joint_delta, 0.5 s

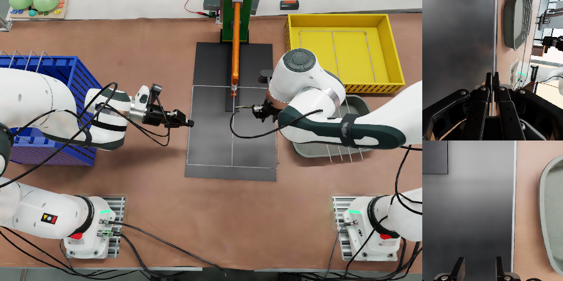R joints 18 -4 32 -137 1 135 52, 322 -146 211, 4 1 -100, -5 -100 -1, 36. L joints -14 3 -17 -151 -102 128 61, 325 139 172, -5 -87 -48, -3 -48 88, 6. Camera -48 32 1041, 33 3 -94, 0 -100 -3

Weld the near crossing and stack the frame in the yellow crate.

R495499481432523546458499 L500500500500500500500494
